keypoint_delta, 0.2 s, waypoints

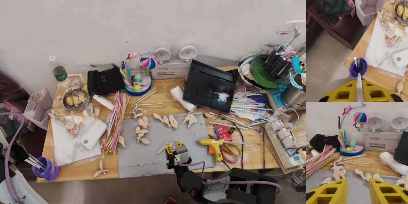R 82 901 314, -28 1 96, 96 -1 28, 24. L -455 717 224, -35 81 47, 79 -1 61, 6. Camera 1061, 0 87 50, 100 0 0

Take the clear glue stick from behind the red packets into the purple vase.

R500500500496500499505500501 L485509528497506489506505496
